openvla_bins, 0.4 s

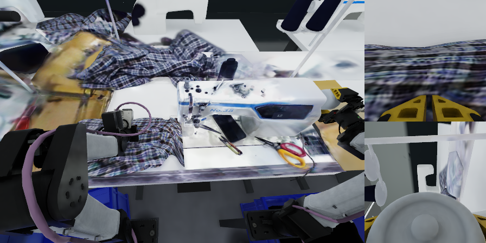R 572 -93 590, -17 -80 58, -3 59 80, 77. L -231 35 668, -5 -18 98, 100 -2 5, 5. Camera 596, 3 -57 -82

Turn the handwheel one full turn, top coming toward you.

128 139 144 131 119 132 255 128 128 128 128 128 128 13
